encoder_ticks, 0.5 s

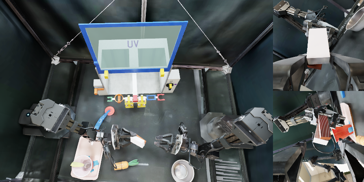R joints 42 9 63 57 -77 93, -94 -106 155, 20 98 -7, -32 0 -95, 52. L joints -19 25 50 -17 -81 62, -85 5 141, -4 -99 9, -53 -6 -85, 34. Camera -192 -4 1000, 39 2 -92, 6 -100 1
2525,2150,2762,2692,1172,3104,52,1836,2337,2616,1855,1121,2757,34

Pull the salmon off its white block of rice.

2552,2206,2714,2739,1146,3127,53,1814,2390,2571,1798,1075,2828,1
